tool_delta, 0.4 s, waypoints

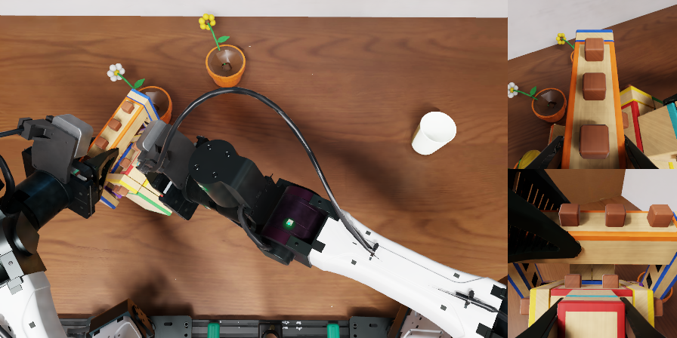R -149 576 220, -81 38 44, 47 -2 88, 32. L -217 564 233, 42 49 76, 88 -1 -48, 31. Camera 901, 0 94 34, 100 0 0

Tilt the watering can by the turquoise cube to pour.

R503502502500500501499 L498497499499499498469
